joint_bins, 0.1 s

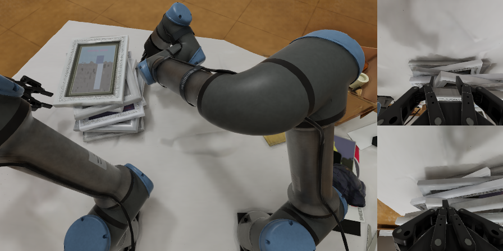R joints -53 -129 -82 -32 117 136, 648 218 137, 5 60 -80, -100 7 -1, 0. L joints -31 -112 -93 -90 67 -40, 461 560 137, 15 -54 -83, 97 25 1, 51. Camera 79 -5 754, 42 1 -91, 2 -100 0

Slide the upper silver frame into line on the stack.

128 128 128 129 128 129 0 128 128 128 128 128 126 146
